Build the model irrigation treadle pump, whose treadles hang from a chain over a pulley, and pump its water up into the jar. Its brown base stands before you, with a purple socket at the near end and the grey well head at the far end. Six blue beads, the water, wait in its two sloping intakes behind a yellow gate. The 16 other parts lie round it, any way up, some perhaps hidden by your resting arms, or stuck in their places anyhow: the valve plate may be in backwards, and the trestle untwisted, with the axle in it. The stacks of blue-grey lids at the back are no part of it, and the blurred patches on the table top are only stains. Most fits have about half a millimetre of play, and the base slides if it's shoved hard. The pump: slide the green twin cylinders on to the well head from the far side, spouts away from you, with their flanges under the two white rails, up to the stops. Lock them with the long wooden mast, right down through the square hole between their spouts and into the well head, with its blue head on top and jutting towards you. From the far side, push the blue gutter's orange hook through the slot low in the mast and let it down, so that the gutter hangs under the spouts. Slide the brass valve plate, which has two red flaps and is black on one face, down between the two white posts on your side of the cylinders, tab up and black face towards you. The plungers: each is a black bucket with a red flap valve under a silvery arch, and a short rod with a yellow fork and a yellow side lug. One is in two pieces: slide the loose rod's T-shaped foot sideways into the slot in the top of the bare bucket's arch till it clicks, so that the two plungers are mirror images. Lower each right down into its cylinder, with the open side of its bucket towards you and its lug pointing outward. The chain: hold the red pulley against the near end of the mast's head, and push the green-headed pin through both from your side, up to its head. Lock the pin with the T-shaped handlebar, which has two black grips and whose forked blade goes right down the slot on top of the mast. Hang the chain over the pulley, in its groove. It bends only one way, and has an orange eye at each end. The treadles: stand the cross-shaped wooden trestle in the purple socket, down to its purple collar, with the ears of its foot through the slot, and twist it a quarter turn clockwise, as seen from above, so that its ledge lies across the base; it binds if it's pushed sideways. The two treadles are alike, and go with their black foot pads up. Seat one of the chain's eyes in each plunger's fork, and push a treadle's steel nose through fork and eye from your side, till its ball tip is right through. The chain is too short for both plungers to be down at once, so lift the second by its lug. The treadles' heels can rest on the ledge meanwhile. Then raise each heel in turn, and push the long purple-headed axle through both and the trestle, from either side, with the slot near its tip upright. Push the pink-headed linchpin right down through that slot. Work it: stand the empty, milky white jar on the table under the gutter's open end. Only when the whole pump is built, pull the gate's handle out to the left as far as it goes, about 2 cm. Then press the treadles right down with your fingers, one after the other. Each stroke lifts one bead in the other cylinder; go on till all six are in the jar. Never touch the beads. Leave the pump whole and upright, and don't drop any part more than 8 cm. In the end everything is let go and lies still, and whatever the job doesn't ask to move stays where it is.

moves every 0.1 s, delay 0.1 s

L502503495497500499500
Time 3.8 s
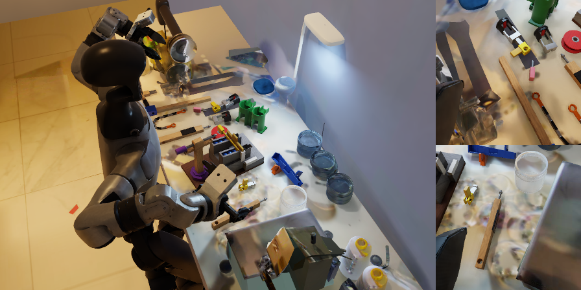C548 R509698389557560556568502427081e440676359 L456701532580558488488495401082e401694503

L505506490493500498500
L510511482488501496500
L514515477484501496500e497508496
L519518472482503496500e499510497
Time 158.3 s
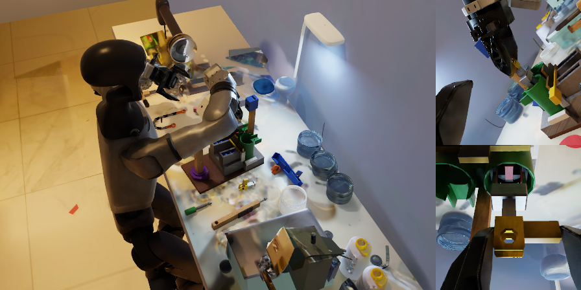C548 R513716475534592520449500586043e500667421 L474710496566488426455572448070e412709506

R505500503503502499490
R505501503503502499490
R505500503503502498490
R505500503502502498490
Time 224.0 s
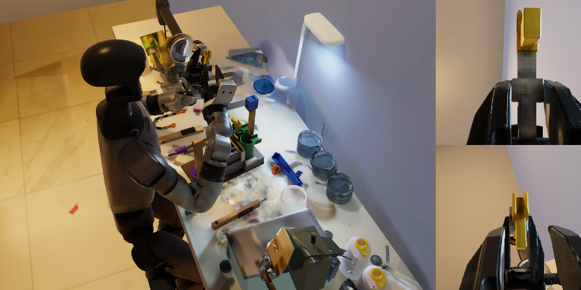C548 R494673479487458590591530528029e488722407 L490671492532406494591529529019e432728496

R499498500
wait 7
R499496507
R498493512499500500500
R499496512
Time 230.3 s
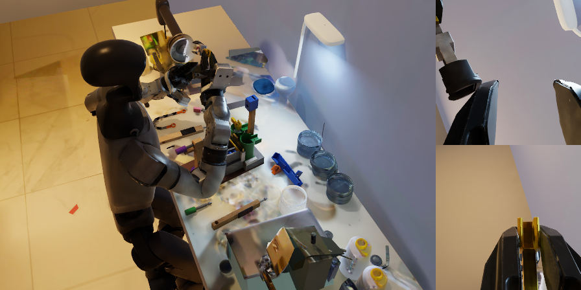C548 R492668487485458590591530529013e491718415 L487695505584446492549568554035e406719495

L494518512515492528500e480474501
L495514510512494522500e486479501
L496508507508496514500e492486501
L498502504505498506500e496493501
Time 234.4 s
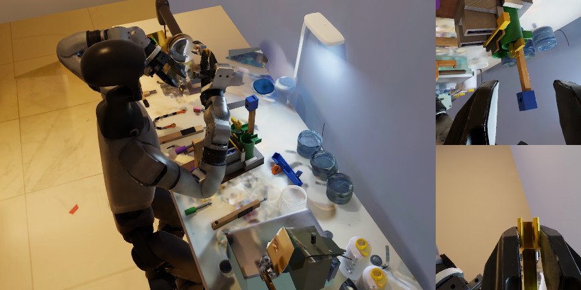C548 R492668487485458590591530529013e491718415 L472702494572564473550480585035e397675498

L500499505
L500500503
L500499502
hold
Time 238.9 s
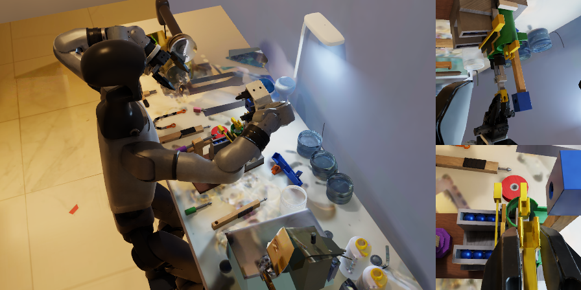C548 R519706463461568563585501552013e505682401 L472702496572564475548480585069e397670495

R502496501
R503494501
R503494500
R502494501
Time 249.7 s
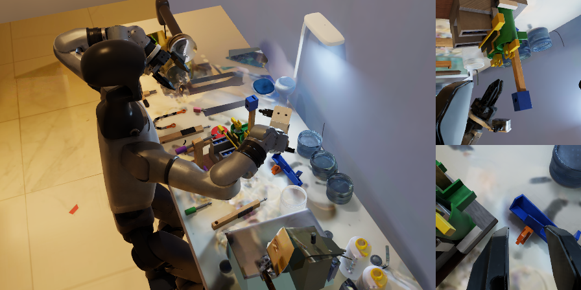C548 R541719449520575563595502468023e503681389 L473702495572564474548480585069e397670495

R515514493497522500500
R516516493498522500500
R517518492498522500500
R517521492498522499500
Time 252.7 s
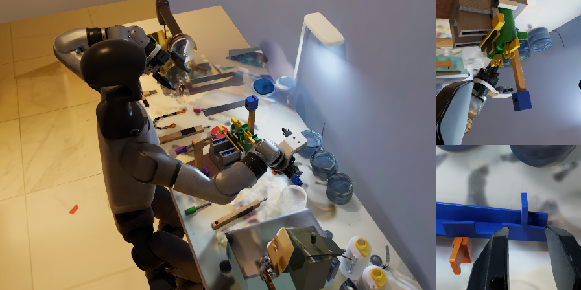C548 R555740442552580531555497416023e503697397 L473702495572564474548480585069e397670495

hold
hold
R505506502
R509512504500501499500
R509512502
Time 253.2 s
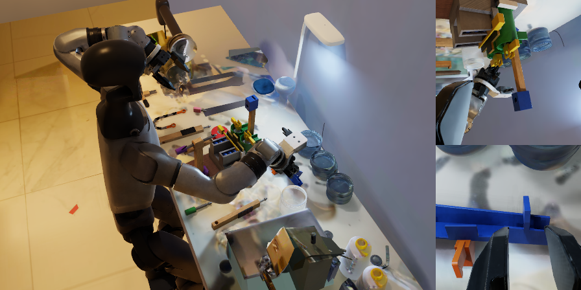C548 R555741443552579531555497416023e504697398 L473702495572564474548480585069e397670495

R508510501
R508508502
R507509502
R505506500
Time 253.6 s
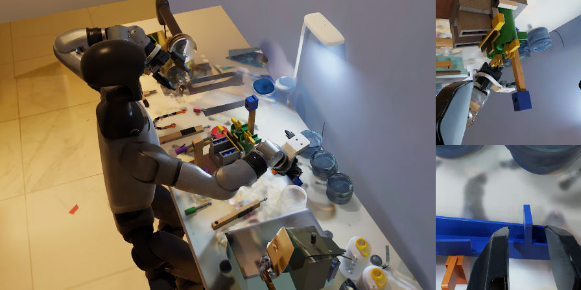C548 R558745445553579531554497416023e504698401 L473702495572564474548480585069e397670495

R504505500
R504505502
R505507503
R505507502
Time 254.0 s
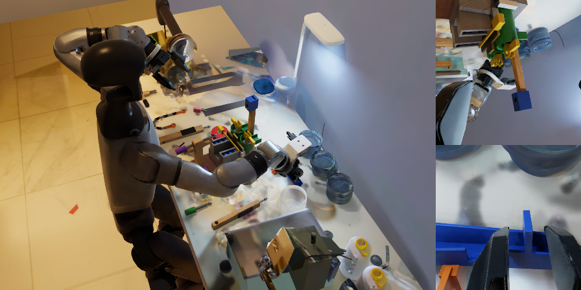C548 R559747445553579531554497416023e504698403 L473702496572564474548480585069e397670495

R504504500499500500476
R502502499499500500476
R501501499499500500490
hold
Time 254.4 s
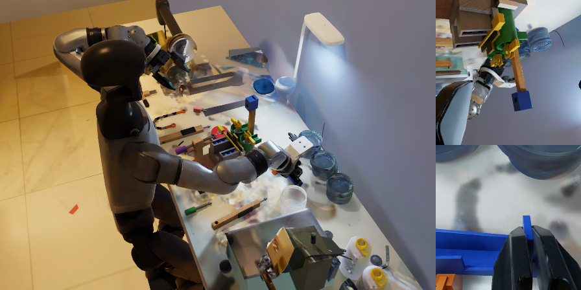C548 R560748445553579530553497415005e504698405 L473702496572564474548480585069e397670495

hold
hold
hold
hold
hold
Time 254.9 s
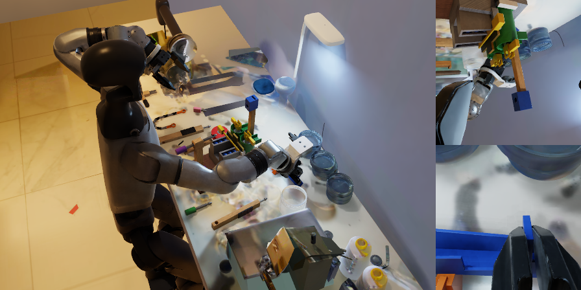C548 R561748445553579530553496415005e504698405 L473702496572564474548480585069e397670495

hold
R500491500 L501495499497498498500
R500482500 L502491497495496495500
R501472503500499497495 L505484496491493492500
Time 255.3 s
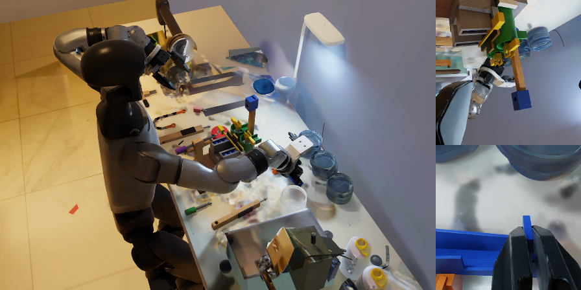C548 R561747445553579529553495416005e504697405 L473701495573563474547481586069e397670495

R503467507500498495495 L506480495489491490500
R505463512500496491495 L506479496488491490500
R508461514500495488495 L505479497488491490500
R508465513501495488495 L504482498489492492500
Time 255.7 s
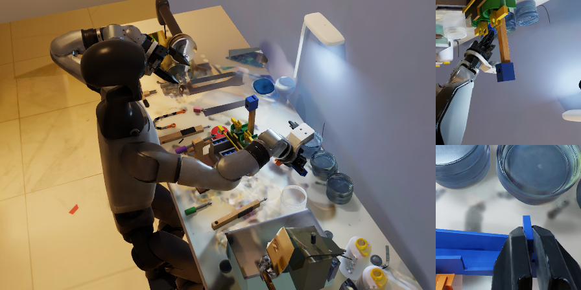C548 R562736448559575530556490418005e505693405 L475694495583550476535486593069e394671493

R508465515501494488495 L503483500489492492500
R508462516501494486495 L502483501489492491500
R508462516500494486495 L502484501490492491500
R505462518501493485495 L502484502489492491500
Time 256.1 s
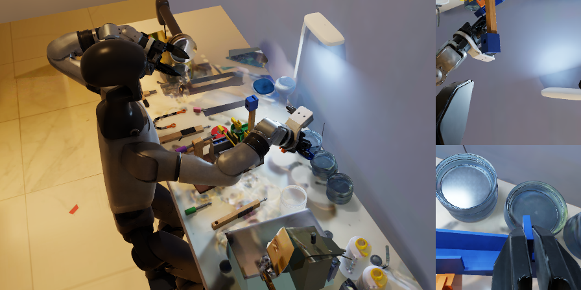C548 R565723453566566535560482422005e505689405 L476688495590538480524494597069e393672491

R505462519501493485495 L502483503488492491500
R503464520502493486495 L501484503489493492500
R502464520502493486495 L500485504488492492500
R499464523503492485495 L499484506488492491500
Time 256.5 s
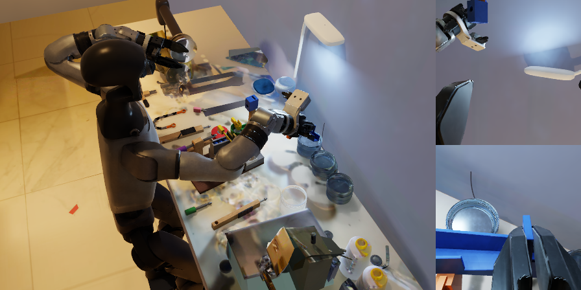C548 R566711460573554542562472427005e506686406 L476682497595526486514503599069e391674488

R498466521503492486495 L499486505489493492500
R495465522503492486495 L499486506488493492500
R493464524504491485495 L498485508487492491500
R494468522504492487495 L498487507488493492500e496509498
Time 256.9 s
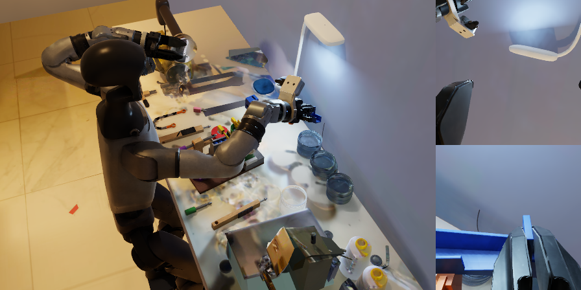C548 R565700467576540550564464432005e506684407 L476677499599515492505515599069e389675486

R491468522504491487495 L497488508488492492500e496510498
R488466524505490486496 L496489509486492492500
R489470521504491487495 L496492509487493493500
R486470521505491486495 L496491509487493492495
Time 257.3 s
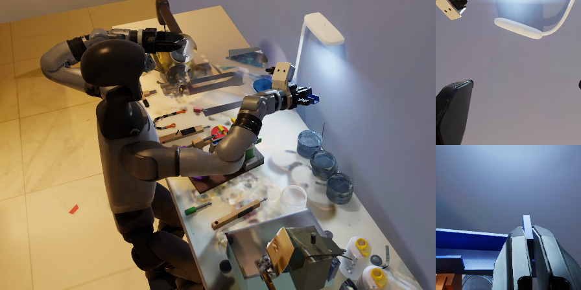C548 R562691475575527560565457438005e506682409 L475672502600504501498528596069e388678485

R483469523506490486495 L494491511486493492495
R484472521506491488495 L495492509488494493500
R481473520506491487495 L494493511487494493500
R477473521506489486496 L493493512486493491500
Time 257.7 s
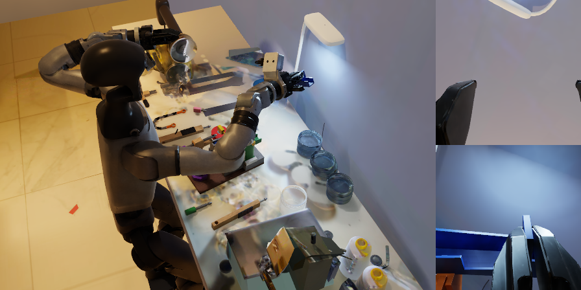C548 R557683483571513569565450443005e505682410 L472669506599495510493541591065e387679483

R479476518506491488495 L494494510487494493500
R477478517506490489495 L494496511487494493500
R473477518507489488495 L492496513485493492500e498510497
R477480515507490489495 L493498511487494493500e498511498
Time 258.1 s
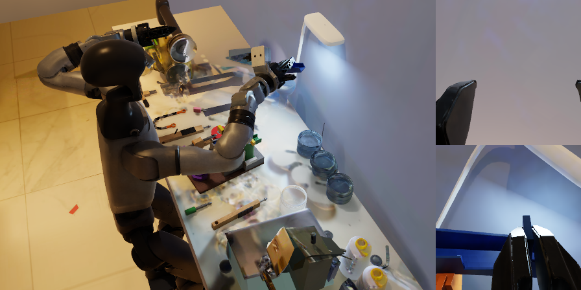C548 R549676489562499578565444448005e505682411 L470666510597488519490554583065e386681481

R474483514507490489495 L493499510486495493495
R470483514508489488496 L492501512484494493495
R473485512507490490496 L493501510487495494500
R471486511507490490495 L493502510486496494500
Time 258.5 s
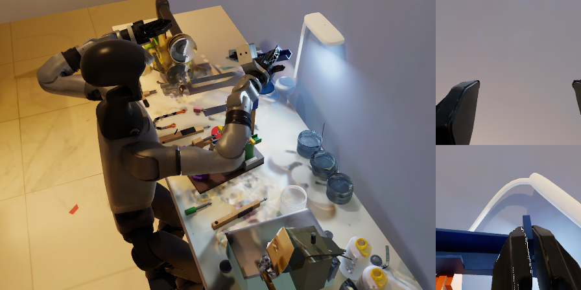C548 R539671495550486585564439453005e505683411 L466665515594482530490568573060e385685480

R467487510508488490495 L492503512485495493500
R470489508507490491495 L493503510486496494500
R469491506508489491496 L494505510486496493500
R464492506508488490496e499513502 L493506511484496493500e499510498
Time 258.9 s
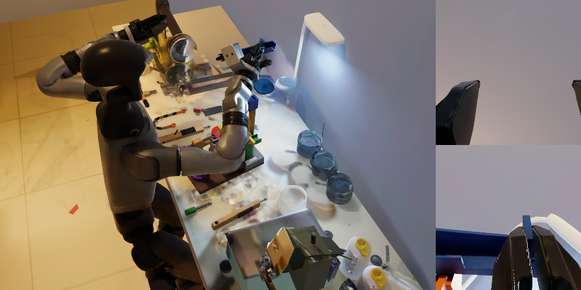C548 R528669499537476590563435457005e505686412 L464665519590480538492579561060e385686478

R468493505507489492496 L493506509486497494500
R467492503508489492496 L493508509486497494500
R464493501509488491496 L493510510484497494500
R467496500508489492496 L495509508486497494500
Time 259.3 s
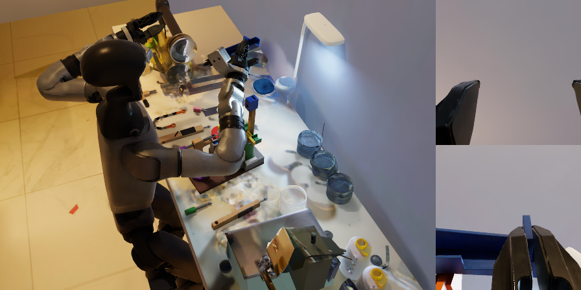C548 R516669501521467592562432461005e505689413 L460667523586479546496588547060e384689477

R466500499508489492496 L495511508484498493495
R463503498508488492496 L494513509482498492495
R472502498507490495496 L496511506486499495500
R477502496506492496496 L496513506485499494500
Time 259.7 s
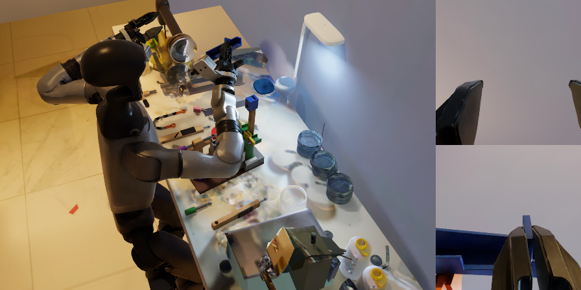C548 R504670502504459591560428465005e504693414 L457670526582480553503595531056e384691476

R479504495506493496496 L496515506482499493500
R486503496504495497496 L495519507479499491500
R492498497503497499496 L497521506478500491500
R499496498 L498522504478501491495
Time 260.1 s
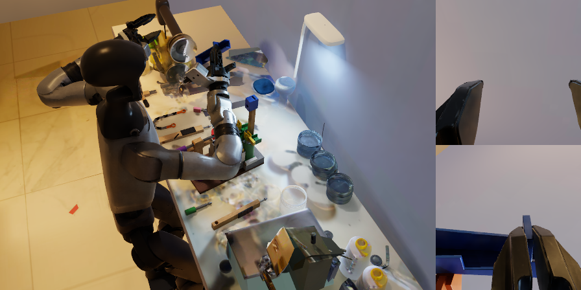C548 R497673501495456589559426467005e504695414 L455674530579483559512599511056e384693475

R501496498 L500523503478501491495
R501496498 L501522501479502491500
R501495498 L503520499482502492500
R501495498 L503516499485502494500
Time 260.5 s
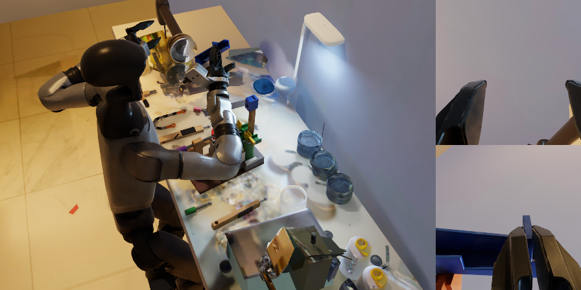C548 R497673501494456589559426467005e504695414 L454681532577489562524596487051e384695474

R502495498 L503510498490502497500e499495499
R502495498 L503508497492503497500e499493499
R502496498 L504507497493503497500
R502496498 L504507497493502496500
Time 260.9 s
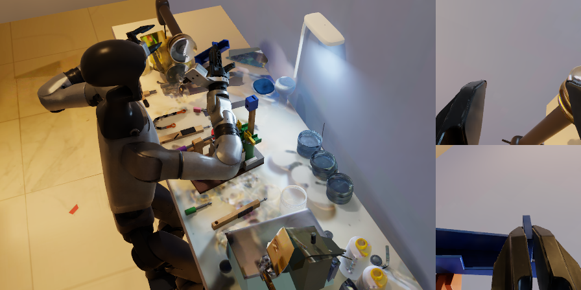C548 R497673501494456589559426467005e504695414 L454685532578493563529593475051e384695474

R502496498 L504507497493502497500
R502496498 L503508497493502497500
R502496498 L503507497493502497500
R502495499 L503506497495502498500
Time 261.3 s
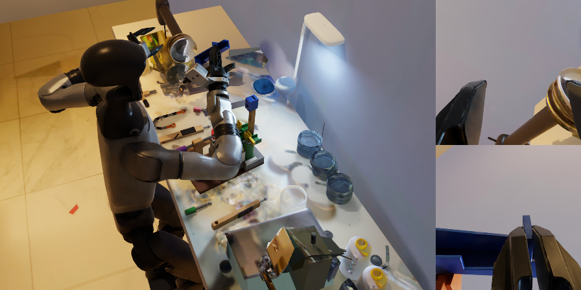C548 R497673501494455589559427467005e504695414 L454687532578494563532589468051e384695474

R502495499 L503504497497502499500e499494501
R502496499 L503502497e499493500
R502496499 L503501497
R501495498 L503500497
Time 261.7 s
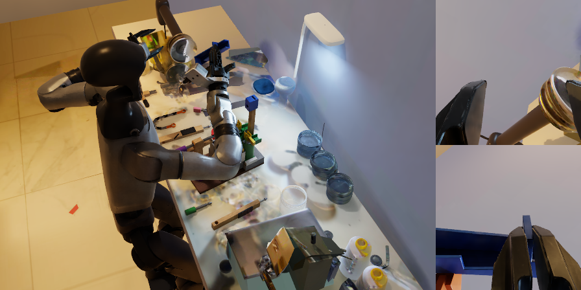C548 R497673501494455589559427467005e504695414 L454689533578495562533588465051e384694474

R502496498 L503500497
R502496498 L503500496
R502496499 L503500496
R502496499 L503500497
R502496499 L503500497
R502496498 L503500496
R502496498 L502500497
R502496498 L502500497
R502496498 L502500497
R502496499 L502500497
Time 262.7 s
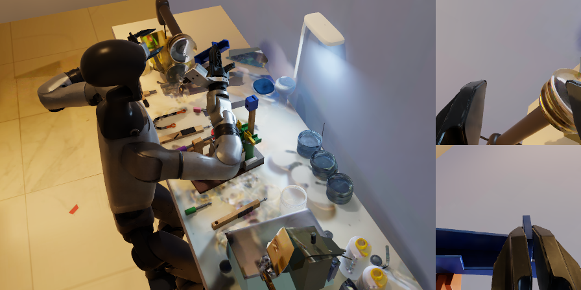C548 R497673501494455589560427467005e504695414 L454689533578495562534588465051e384694474

R502496499 L503500497
R501498499 L502500497
L502500497
L502500497
L502500497
L502500497
L502500497
